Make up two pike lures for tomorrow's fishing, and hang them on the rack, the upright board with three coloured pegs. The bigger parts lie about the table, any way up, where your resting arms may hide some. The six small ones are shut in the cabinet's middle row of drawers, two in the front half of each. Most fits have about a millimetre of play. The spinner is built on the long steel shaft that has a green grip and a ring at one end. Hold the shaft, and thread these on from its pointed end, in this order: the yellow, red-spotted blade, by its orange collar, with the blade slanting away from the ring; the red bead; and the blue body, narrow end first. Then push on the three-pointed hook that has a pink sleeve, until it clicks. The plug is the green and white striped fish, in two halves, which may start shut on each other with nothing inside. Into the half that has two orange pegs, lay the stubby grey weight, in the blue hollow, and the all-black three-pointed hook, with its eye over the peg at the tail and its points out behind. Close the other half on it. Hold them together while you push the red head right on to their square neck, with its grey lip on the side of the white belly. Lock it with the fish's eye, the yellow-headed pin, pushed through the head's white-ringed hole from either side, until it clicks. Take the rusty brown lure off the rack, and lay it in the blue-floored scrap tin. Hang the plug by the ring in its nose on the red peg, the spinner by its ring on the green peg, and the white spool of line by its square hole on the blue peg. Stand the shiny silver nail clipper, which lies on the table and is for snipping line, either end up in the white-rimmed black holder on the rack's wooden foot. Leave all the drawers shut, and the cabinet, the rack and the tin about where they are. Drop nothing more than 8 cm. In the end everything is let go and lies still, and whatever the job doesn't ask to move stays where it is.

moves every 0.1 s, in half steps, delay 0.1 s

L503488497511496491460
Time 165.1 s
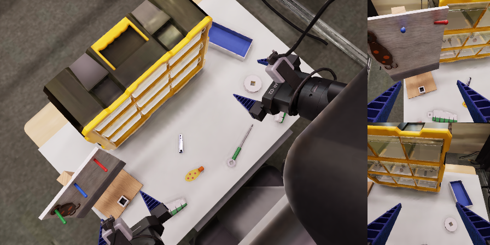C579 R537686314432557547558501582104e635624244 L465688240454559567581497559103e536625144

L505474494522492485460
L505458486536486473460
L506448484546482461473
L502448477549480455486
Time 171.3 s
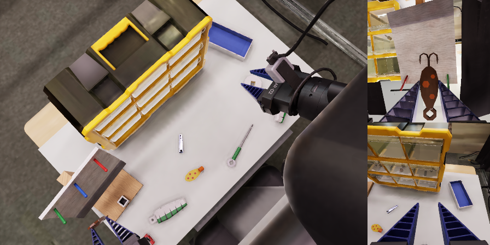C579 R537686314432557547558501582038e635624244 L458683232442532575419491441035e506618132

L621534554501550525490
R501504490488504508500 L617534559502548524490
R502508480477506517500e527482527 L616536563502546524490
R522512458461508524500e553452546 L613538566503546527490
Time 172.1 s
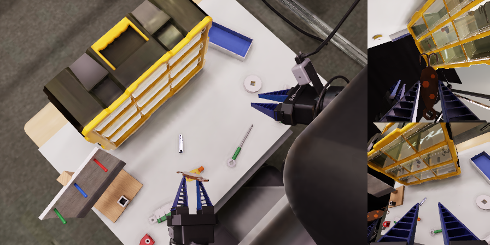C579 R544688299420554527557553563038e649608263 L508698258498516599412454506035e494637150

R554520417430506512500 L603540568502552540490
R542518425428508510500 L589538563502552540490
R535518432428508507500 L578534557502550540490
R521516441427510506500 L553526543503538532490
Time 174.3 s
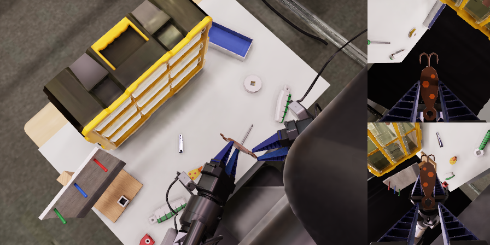C579 R543700269411543481546578458038e636615307 L534710277541524588454422543035e483647174

R490504499
R490504499
R494504500
hold
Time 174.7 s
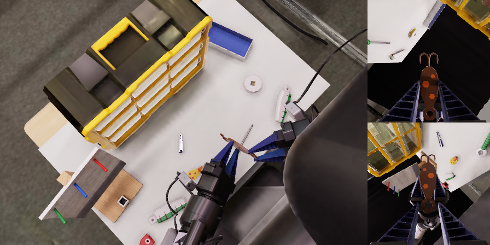C579 R542700268411542481546578458038e635616306 L534710277541524588454422543035e483647174

hold
hold
hold
R500500500500500500463
R500500500500500500463
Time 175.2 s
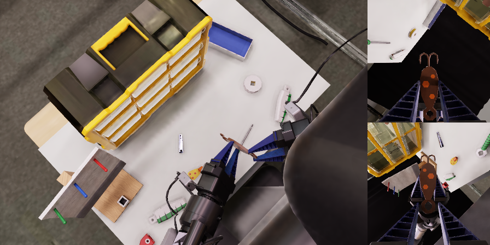C579 R541701269411542481546578458031e635616306 L534710277541524588454422543035e483647174

R500500500500500500476
R500500500500500500476
R500500500500500500476
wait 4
L500500500500500500514
L500500500500500500509
L500500500500500500507
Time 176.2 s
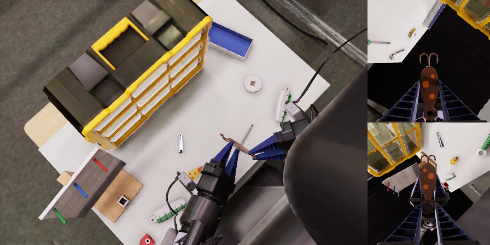C579 R541701269411542481546578458025e635616306 L534710277541524588454422543040e483647173

hold
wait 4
R507496510511494497490 L489496482
R516492521522486491490 L481492464
R523488543538476486490 L478492456
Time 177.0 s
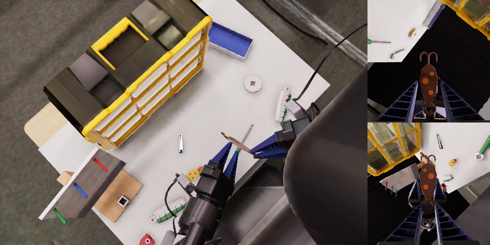C579 R543701270413546481550579465025e636613307 L533709274541524588454422543044e482646172

R525486561549468482490 L480488457
R521492581553464481490 L488492475
R515498590556462481490 L497496494
R509506603559460480490
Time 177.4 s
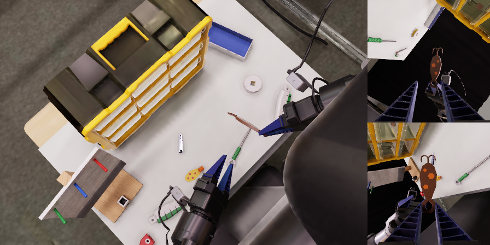C579 R549701284426565482565576508025e637600314 L530708267541524588454422543044e479643167

R505512610557460479490
R500520619557460479490
R497526622557462479490
R496534623557462479490
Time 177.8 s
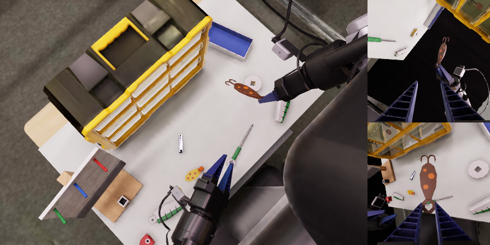C579 R551705308443582494566550556025e631594321 L530707267541524588454422543044e479643167

R491538622557462479490
R490542621557462479490
R490544618554464479490
R489550615532480489490
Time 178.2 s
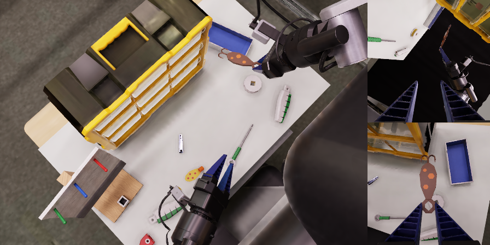C579 R549713334455588516549509586025e624601326 L530707267541524588454422543044e479643167

R488554614510494495490
R492564612
R489568601
R498564561
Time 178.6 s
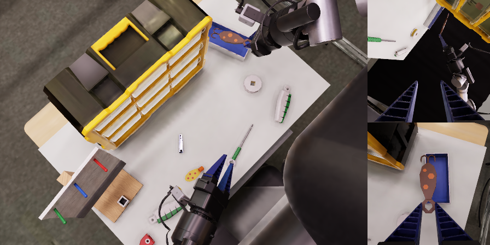C579 R546726355457588520544501590025e613609329 L530707267541524588454422543044e479643167

R501554531
R503532506
R504508504
hold
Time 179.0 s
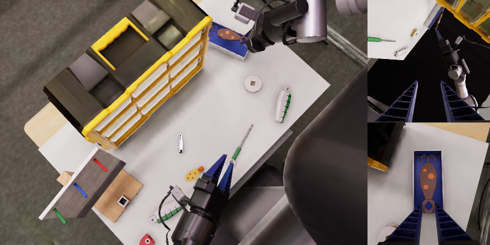C579 R546735361458588521544499590025e606615329 L530707267541524588454422543044e479643167

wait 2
R500500500503502503490
R497502500
R495516493
R494524497
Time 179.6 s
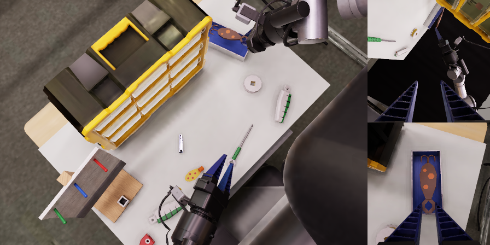C579 R546735361457587523545499589025e607616328 L530707267541524588454422543044e479643167

R500524500
R501512501
R500510500
R499512499
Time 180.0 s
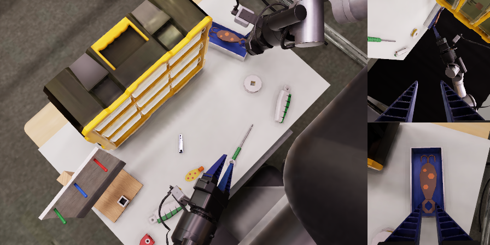C579 R546739361457587523545499589025e604619327 L530707267541524588454422543044e479643167

R499514499
R499512501
R497510500
R499510499
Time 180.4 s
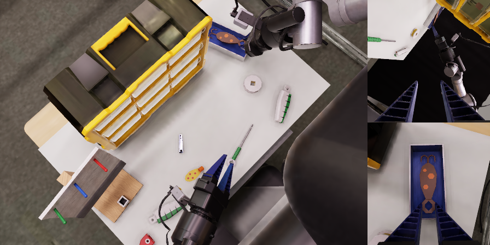C579 R546742361457587523545499589025e603621327 L530707267541524588454422543044e479643167

R499510499
R500506500
hold
hold
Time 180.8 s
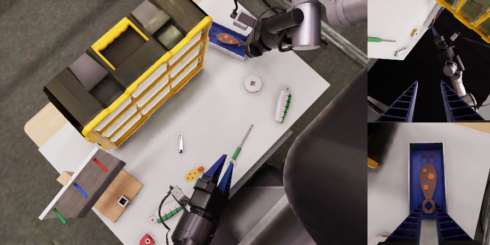C579 R546743361457587523545499589025e601622327 L530707267541524588454422543044e479643167

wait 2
R499500499501500501514
R499500499501500501512
R501500496499502501509
hold
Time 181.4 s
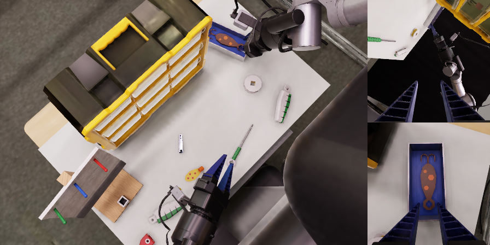C579 R546743361456587524545498589035e603622326 L530707267541524588454422543044e479643167

R503476497
R507452495
R517434472496510496500
R523428445493518493500
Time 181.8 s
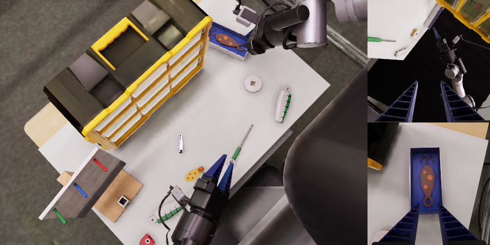C579 R548737361458587524547498588035e608619326 L530707267541524588454422543044e479643167

R526460407491522492500
R532496380491522492500
R531530371491516495500
R527546384494512495500
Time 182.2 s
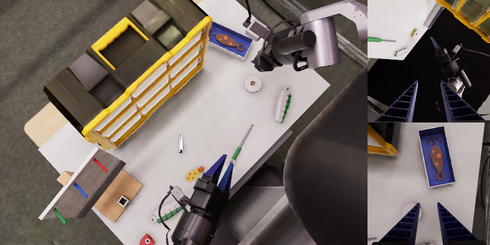C579 R555731342468591526560499580035e620618320 L530707267541524588454422543044e479643167

R517552426496508496500
R503550462
R502530491
R505510494
